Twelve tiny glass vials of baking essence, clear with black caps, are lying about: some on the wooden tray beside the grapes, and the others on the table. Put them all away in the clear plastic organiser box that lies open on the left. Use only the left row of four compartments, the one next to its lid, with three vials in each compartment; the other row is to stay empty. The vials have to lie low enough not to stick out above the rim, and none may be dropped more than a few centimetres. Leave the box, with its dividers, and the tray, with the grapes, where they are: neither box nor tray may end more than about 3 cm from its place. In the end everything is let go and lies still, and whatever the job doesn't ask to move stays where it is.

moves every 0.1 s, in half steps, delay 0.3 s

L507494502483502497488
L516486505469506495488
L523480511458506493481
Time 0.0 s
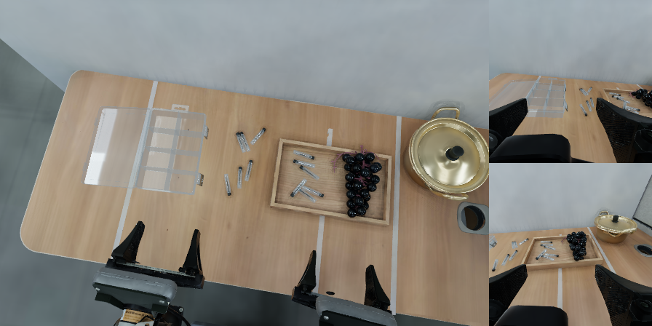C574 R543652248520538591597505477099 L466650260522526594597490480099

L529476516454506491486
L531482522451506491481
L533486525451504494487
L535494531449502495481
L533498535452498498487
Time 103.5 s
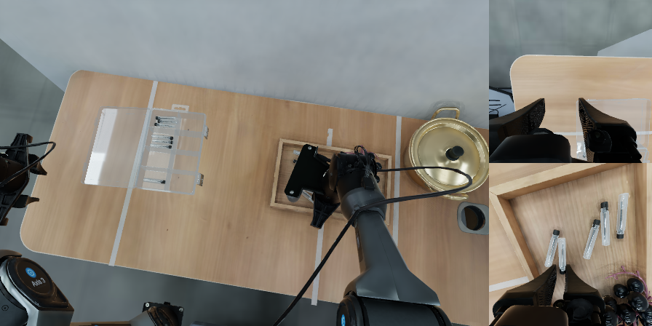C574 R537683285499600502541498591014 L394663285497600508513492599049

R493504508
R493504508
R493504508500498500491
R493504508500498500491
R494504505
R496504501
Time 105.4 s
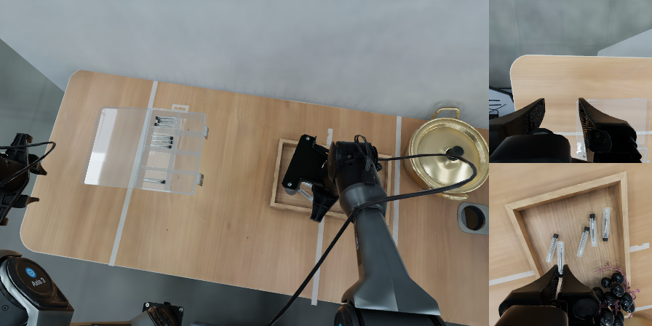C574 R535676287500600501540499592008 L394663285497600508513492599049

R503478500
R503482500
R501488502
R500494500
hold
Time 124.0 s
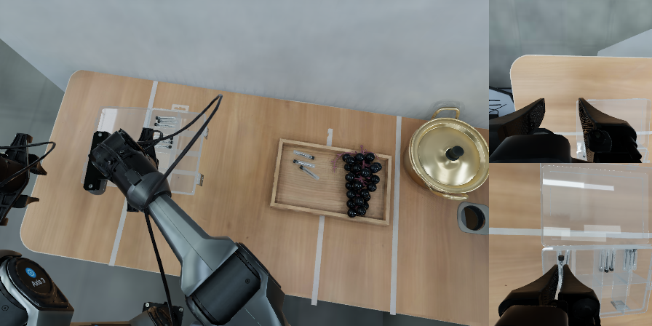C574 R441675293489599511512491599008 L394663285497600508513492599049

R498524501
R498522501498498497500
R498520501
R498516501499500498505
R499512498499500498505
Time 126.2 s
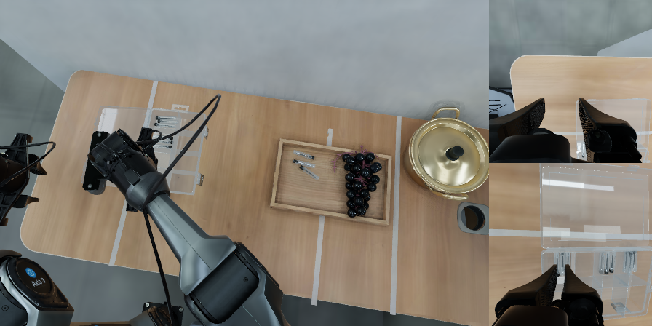C574 R441673293488599512512490599012 L394663285497600508513492599049

R570498511500514500507
R575494515500514500500
R578494512502512499500
R590496511502512499500
R564496510502508499500
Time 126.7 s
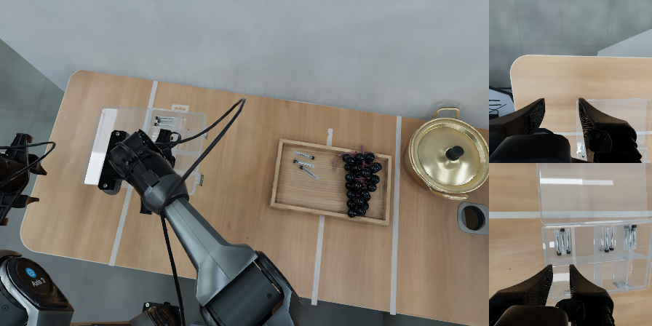C574 R451672292490599511519491598025 L394663285497600508513492599049

R565496512502508499500
R573496509502508499500
R590496508500510497500
R567498511502506499500
R567498511502506499500
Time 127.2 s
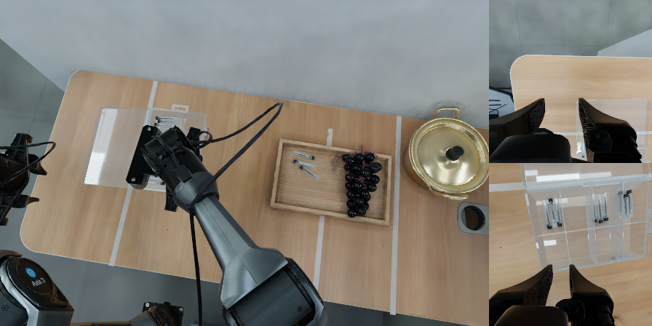C574 R465671293493599510526493596025 L394663285497600508513492599049

R573498509502508499500
R589498507500510497500
R568498508500508497500
R568498508500506497500
R576498506500506497500
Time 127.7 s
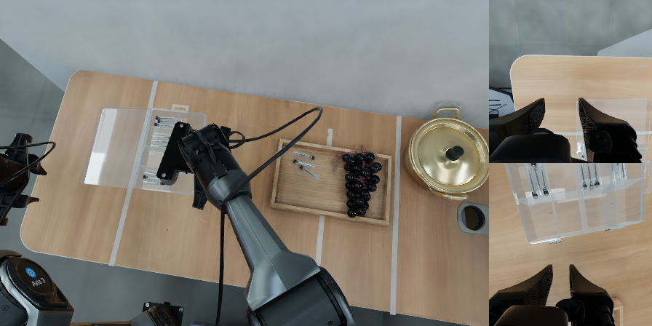C574 R479671294495599508532494595025 L394663285497600508513492599049

R592500504500508497500
R599500507500510497500
R598500505499510498500
R598500505498510497500
R597500504498510497500
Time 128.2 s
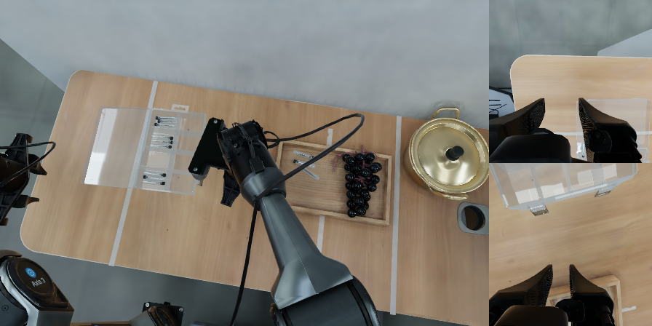C574 R494671295496600507538495593025 L394663285497600508513492599049

R597500501498510497500
R598500498498510497500
R569500497498506497500
R566500496496506498500
R565500494496504498500
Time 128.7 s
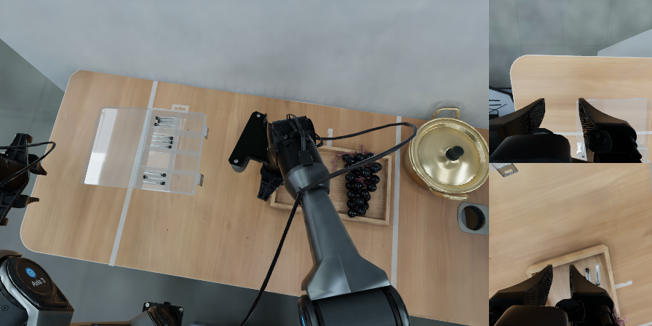C574 R513671297498600506545496589025 L394663285497600508513492599049

R568500495496506498500
R559500496496506498500
R549500499
R536500498
R528510497499506498500
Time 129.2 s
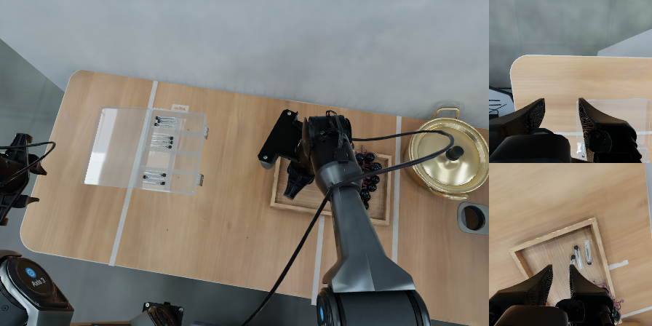C574 R525671297498600504549497587025 L394663285497600508513492599049

R522516496499510498500
R519520496499512498500
R518524494497512500500
R519524496499514498500
R519524496499514498500
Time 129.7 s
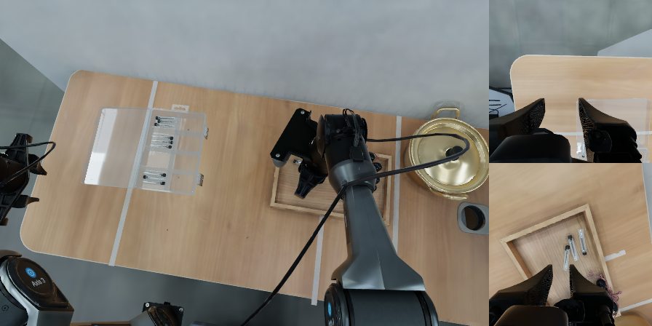C574 R530671297499600504552498585025 L394663285497600508513492599049

R518520497499510498500
R515514497499506498500
R512510496
R510508497
R510508497
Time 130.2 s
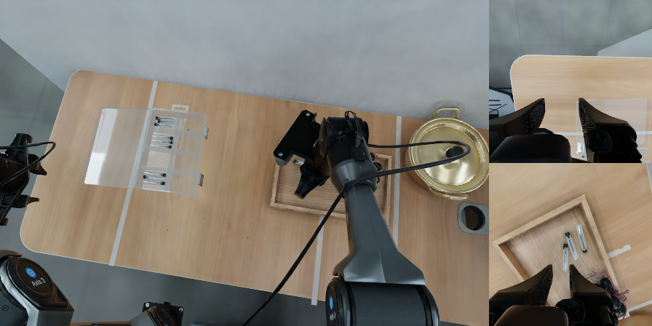C574 R532674297499600503558499582025 L394663285497600508513492599049

R510508497
R509506496
R506504498
hold
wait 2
R506514501500500500489
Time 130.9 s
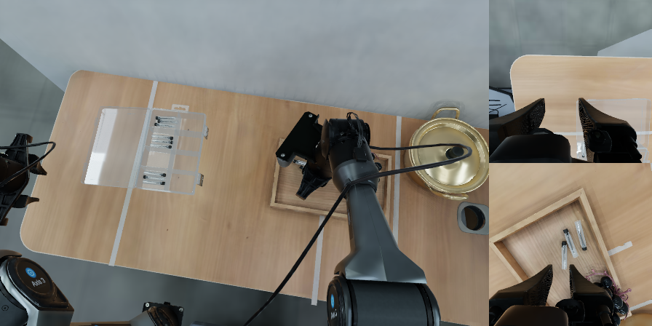C574 R533675297499600502559498581025 L394663285497600508513492599049

R508528501500500500489
R507528500500500500494
R503522500
R501514502
R501510502
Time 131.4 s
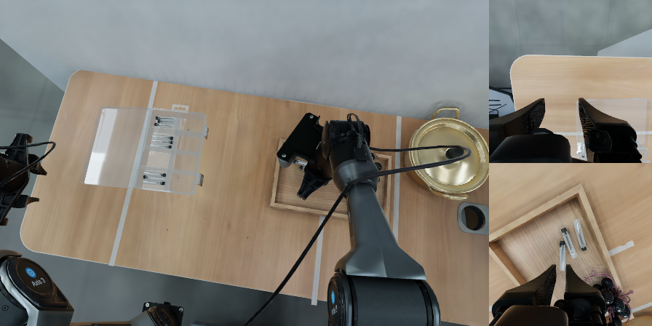C574 R534678297499600502560498580015 L394663285497600508513492599049

R500508500
R500508500
R499512498
R499514498
R499514498
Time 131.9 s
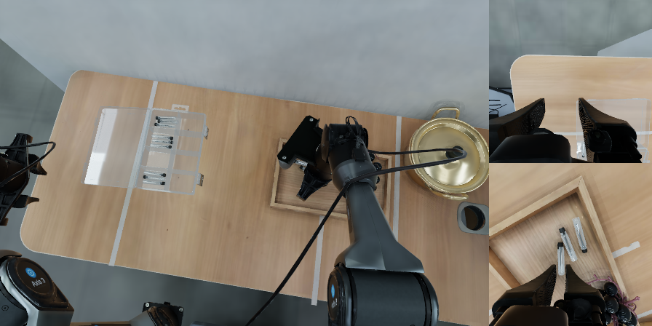C574 R535681297499600503560498580015 L394663285497600508513492599049

R500514500
R500510500
R500506500
R500504500500498500491
R500504500500498500491
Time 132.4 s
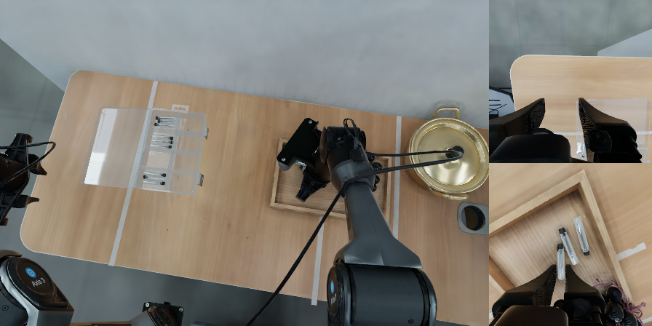C574 R534683297499600503560498580015 L394663285497600508513492599049

R498504497
R498504497
R498504497
R498504497
R498502497
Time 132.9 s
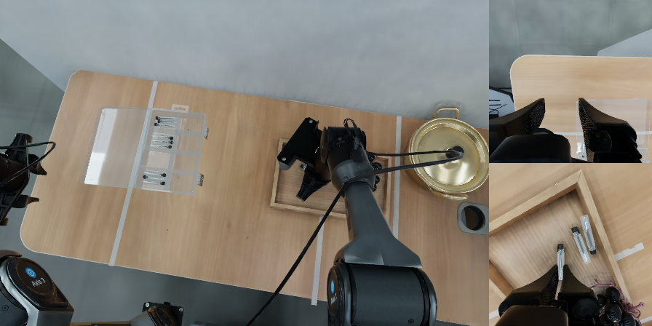C574 R535683297500600503560497580008 L394663285497600508513492599049

R498500497
R498482497
R498464497
R499440498
R498416504
R500426510
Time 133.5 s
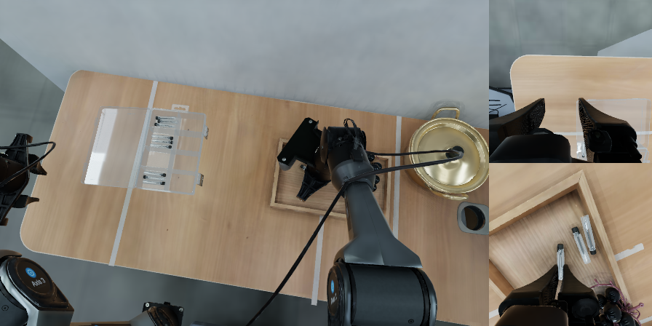C574 R535683297500600503559498581008 L394663285497600508513492599049

R500448510507500500500
R499470508
R499476508
R499478508
R499478508
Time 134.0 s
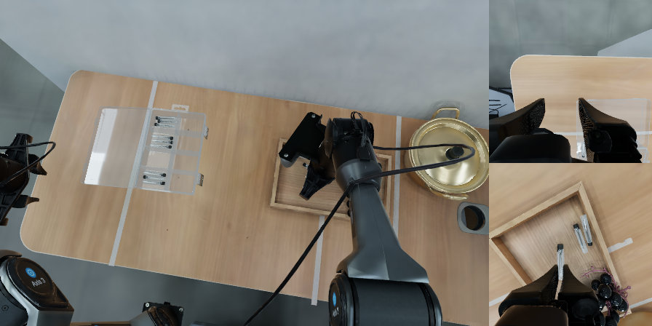C574 R535675296500600501559499581008 L394663285497600508513492599049

R499480508
R499486506
R500494503
hold
hold
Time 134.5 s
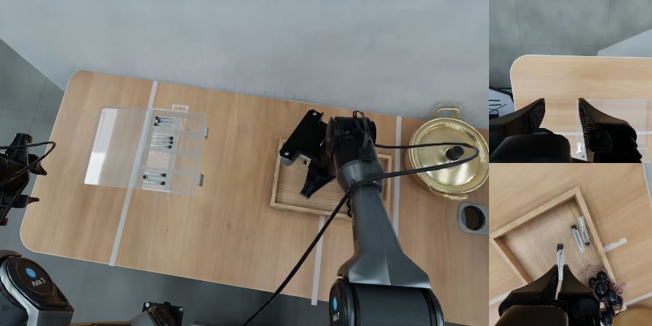C574 R535673297500600503559497581008 L394663285497600508513492599049

hold
R477498502500496500500
R455496503502490499500
R430494506503486500500
R417492508506486501500
R421492508506488501500
R420492509506490501500
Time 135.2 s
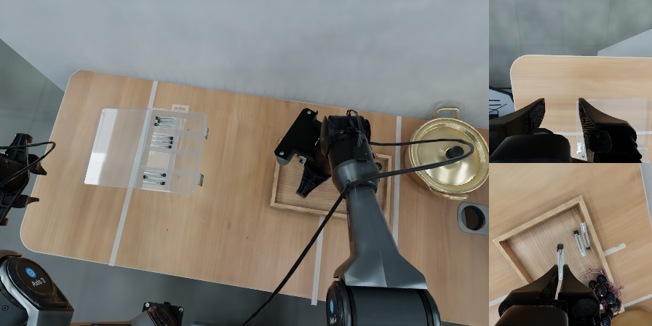C574 R531672298500600504556497583008 L394663285497600508513492599049

R417492511507492502500
R412492512507490502500
R437496509504494502500
R438500506504494502500
R429502507502494503500
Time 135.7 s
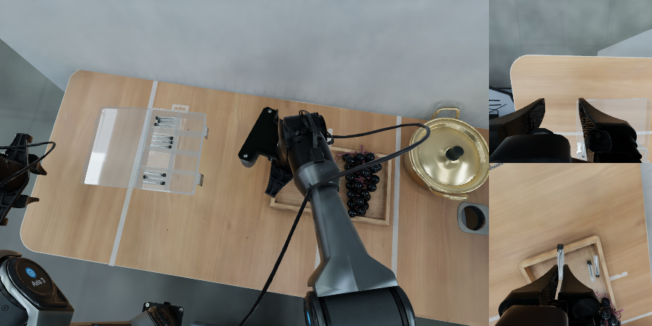C574 R514670299499600507547494588008 L394663285497600508513492599049

R417502508502492503500
R435504506501494502500
R434506504502494503500
R428506503502494503500
R419506507502492503500
